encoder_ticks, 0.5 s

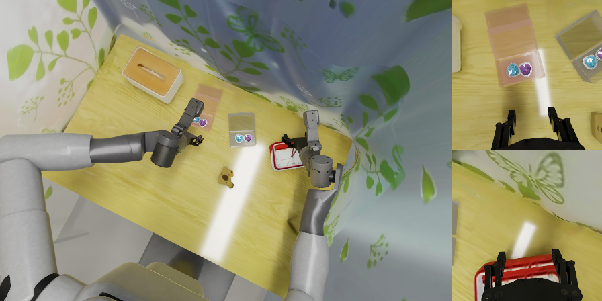R joints 37 17 -29 -58 9 50 26, 613 -163 65, 50 29 -82, 50 -86 0, 69. L joints -68 46 92 -103 -129 22 63, 453 165 115, 40 -1 -92, -2 -100 0, 49. Camera 308 -30 1096, 14 7 -99, 43 -90 0
2472,2245,1719,1385,2154,2621,2341,69,1271,2575,3093,873,579,2294,2770,49

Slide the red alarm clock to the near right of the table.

2520,2192,1702,1533,2142,2538,2333,70,1271,2575,3093,873,579,2294,2770,49
